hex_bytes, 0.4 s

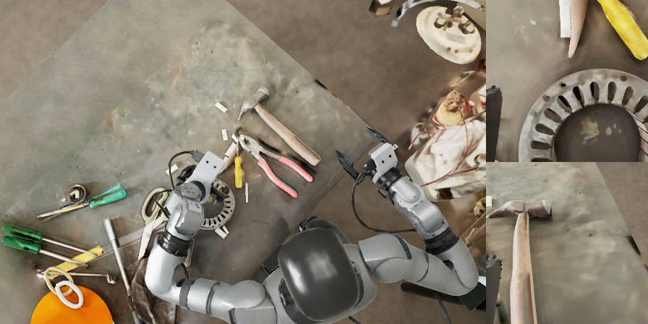R 249 1203 247, -59 30 75, 79 3 61, 80. L -76 1276 175, 28 87 40, 83 -2 -55, 80. Camera 1385, 0 99 17, 100 0 0

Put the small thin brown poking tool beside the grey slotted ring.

80080080080080080000087F7C78ED7B977C892000
